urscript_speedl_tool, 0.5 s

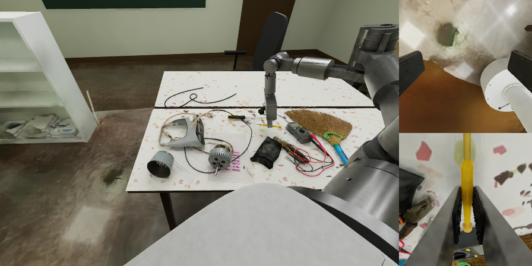R 379 581 716, 24 97 -5, 20 0 98, 10. L -635 576 75, 0 100 2, 81 -1 59, 94. Base. Head -36 42. Camera 626, 0 67 74, 100 -1 0

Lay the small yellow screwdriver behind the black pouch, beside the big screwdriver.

speedl(in_tool([0.010, 0.018, 0.012, -0.02, -0.01, -0.07]), a=5) # right
rq_move(255) # right
speedl(in_tool([0.000, 0.000, 0.000, 0.00, 0.00, 0.00]), a=5) # left
rq_move(0) # left
set_base([0.000, 0.000, 0.000])
set_head([0.00, 0.00])
